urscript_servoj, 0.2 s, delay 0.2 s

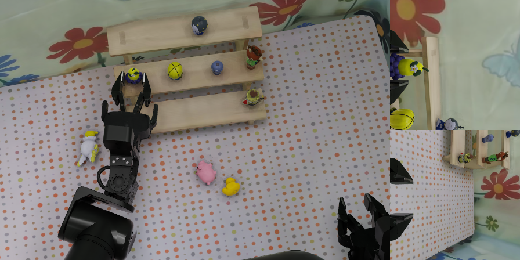R joints 15 -75 70 -124 -45 -28 -58, 230 -274 158, 82 -1 -58, -1 -100 1, 40. L joints -11 13 -45 -53 23 -33 16, 541 91 143, 97 -24 -4, -24 -97 0, 35. Camera 155 35 1196, 24 -4 -97, -17 -99 0
servoj([0.2675, -1.3063, 1.2253, -2.1690, -0.7847, -0.4860, -1.0199]) # right
rq_move(161) # right
servoj([-0.1993, 0.2330, -0.7786, -0.9191, 0.4019, -0.5842, 0.2773]) # left
rq_move(172) # left

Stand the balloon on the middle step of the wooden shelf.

rq_move(159) # right
servoj([-0.2028, 0.2302, -0.7752, -0.9120, 0.4026, -0.5866, 0.2774]) # left
rq_move(201) # left
